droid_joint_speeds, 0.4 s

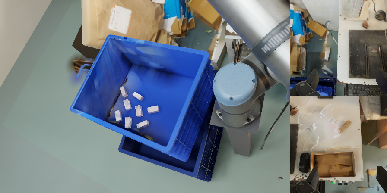R joints -72 -54 -113 -76 82 15, 377 -303 417, 46 1 -89, 2 -100 0, 87. L joints -40 -52 -110 -86 69 43, 365 327 435, 49 3 -87, 4 -100 -1, 87. Camera -282 156 864, 26 46 -85, 30 -87 -38

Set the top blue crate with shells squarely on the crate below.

[0.00, 0.00, 0.00, 0.00, 0.00, 0.00, 0.00, 0.98, 0.10, -0.05, -0.48, -0.09, 0.74, 0.00]
